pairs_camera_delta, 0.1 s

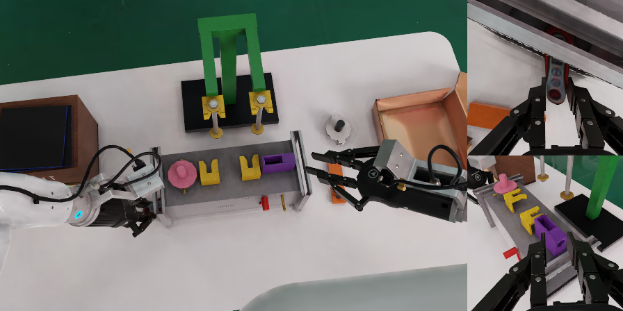R 147 15 814, -82 -22 53, 43 -85 31, 25. L -178 118 967, 31 15 94, 52 80 -30, 24. Camera 980, 0 -34 -94

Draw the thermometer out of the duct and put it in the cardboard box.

R: position x=+0 y=+0 z=+0 rotation rx=+0.0 ry=+0.0 rz=+0.0 grip=+1 | L: position x=+0 y=+0 z=+0 grip=-24
